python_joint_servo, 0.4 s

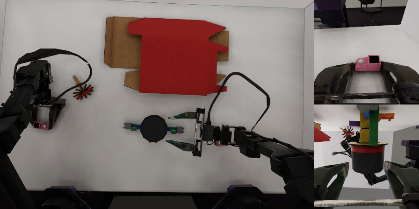R joints 4 33 50 -80 -80 -175, 267 -63 112, 10 98 -14, -99 10 0, 65. L joints 9 58 -9 17 104 -170, 285 394 12, -90 14 -41, 16 99 0, 53. Camera 298 -4 854, 7 -1 -100, -1 -100 1
right.servo_j([0.071, 0.568, 0.876, -1.390, -1.396, -3.050])
right.gripper.move(0.065)
left.servo_j([0.165, 1.010, -0.158, 0.289, 1.824, -2.975])
left.gripper.move(0.053)

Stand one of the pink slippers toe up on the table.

right.servo_j([0.138, 0.568, 0.870, -1.328, -1.376, -3.038])
left.servo_j([0.165, 1.007, -0.153, 0.289, 1.816, -2.977])
left.gripper.move(0.065)
